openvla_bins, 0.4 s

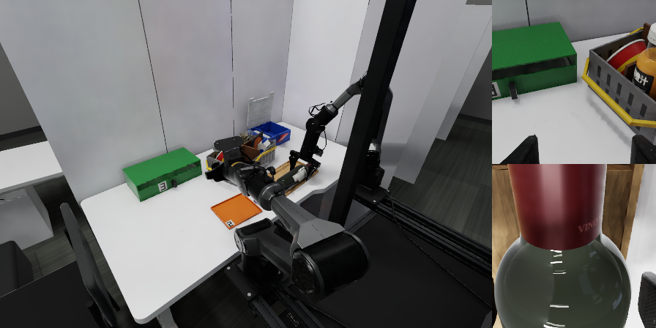R 238 39 1089, -21 90 39, 70 42 -58, 77. L -67 7 757, -36 -11 93, 92 -22 33, 49. Camera 662, 0 -84 -54

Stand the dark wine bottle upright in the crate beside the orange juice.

128 128 128 128 129 128 188 128 128 128 128 128 128 129
